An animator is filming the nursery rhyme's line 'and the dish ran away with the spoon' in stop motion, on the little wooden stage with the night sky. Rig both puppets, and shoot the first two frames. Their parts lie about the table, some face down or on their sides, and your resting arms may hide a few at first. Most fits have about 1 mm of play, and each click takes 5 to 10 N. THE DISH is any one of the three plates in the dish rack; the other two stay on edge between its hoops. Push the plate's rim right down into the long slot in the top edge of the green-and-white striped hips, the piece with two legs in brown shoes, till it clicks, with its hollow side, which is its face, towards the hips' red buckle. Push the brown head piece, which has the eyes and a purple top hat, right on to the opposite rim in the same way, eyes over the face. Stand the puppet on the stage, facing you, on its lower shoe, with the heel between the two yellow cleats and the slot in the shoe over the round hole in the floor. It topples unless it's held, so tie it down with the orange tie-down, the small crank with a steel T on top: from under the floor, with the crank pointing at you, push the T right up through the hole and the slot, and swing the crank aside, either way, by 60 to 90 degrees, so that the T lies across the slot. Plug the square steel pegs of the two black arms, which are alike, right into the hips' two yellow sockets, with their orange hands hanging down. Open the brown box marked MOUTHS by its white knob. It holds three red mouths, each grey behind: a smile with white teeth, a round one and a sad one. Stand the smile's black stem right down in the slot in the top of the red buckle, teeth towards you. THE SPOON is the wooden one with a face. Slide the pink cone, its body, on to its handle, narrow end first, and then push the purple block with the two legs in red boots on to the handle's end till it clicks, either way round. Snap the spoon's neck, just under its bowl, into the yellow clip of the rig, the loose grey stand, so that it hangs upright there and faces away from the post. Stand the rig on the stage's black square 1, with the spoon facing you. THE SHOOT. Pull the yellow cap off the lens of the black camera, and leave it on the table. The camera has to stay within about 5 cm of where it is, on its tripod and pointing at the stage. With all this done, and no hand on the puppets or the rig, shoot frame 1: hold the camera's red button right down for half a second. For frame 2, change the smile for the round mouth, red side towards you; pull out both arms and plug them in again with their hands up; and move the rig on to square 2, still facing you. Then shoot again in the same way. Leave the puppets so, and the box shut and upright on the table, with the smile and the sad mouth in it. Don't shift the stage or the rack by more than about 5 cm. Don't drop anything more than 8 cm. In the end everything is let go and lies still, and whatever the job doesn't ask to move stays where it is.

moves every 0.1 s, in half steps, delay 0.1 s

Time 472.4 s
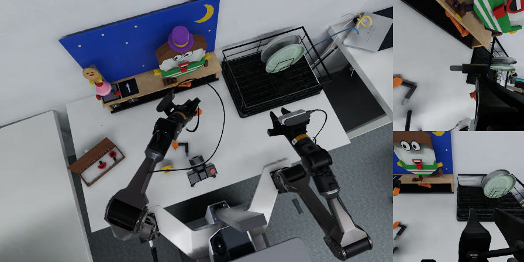C573 R567703330471547583594498534035 L492712338532570564556432547010

L474418531524472455491
L470420530523472457491
L468422531523470457491
L462426529523470457491
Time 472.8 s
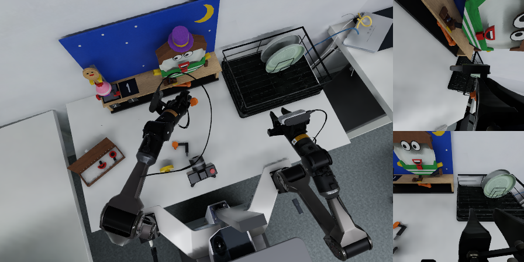C573 R567703330471547583594498534035 L487702344534555576533417546010

L460426529523470457491
L455430527522470457491
L453432526522468457491
L448438522521466459491
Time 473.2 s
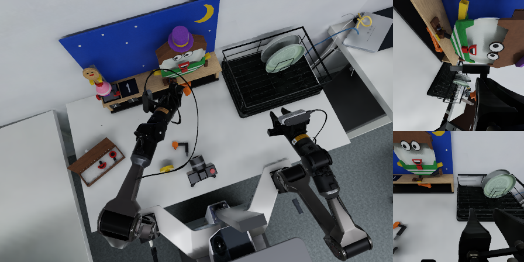C573 R567703330471547583594498534035 L480694349530540587507409540010

L446440521521466459491
L440442521521466459491
L433444521522464461491
L433454517520464460491
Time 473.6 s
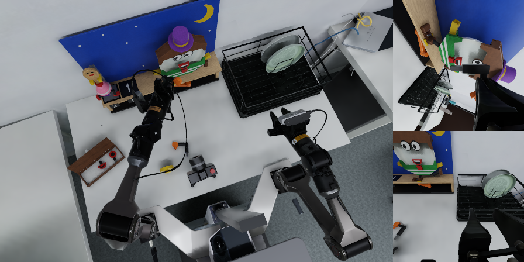C573 R567703330471547583594498534035 L472688352521528594484406532010

L434462513516464459491
L433470510514464460491
L431476510513464462491
L429486509513462464491
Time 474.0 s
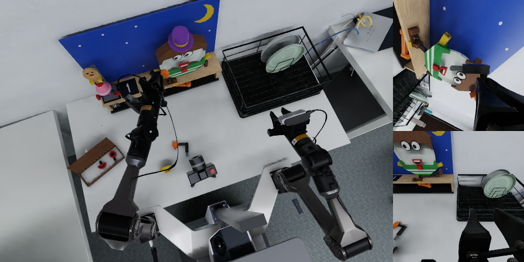C573 R567703330471547583594498534035 L462684355507517598460410519010

L429494509513462464491
L429504509511462463491
L429512509509464461491
L434516507509464461491
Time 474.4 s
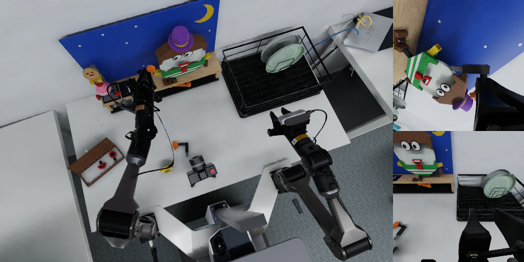C573 R567703330471547583594498534035 L449684357487512598440420501010

L438522508509464461491
L444528508508464458491
L450532510508466458491
L461532514509468456491
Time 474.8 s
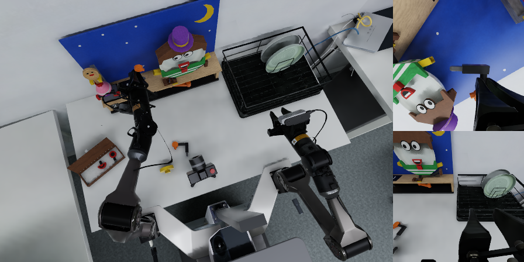C573 R567703330471547583594498534035 L441689358472512595428432487010

L472530520511470455491
L490528524513476458491
L508524526513484462491
L517518525511490468491
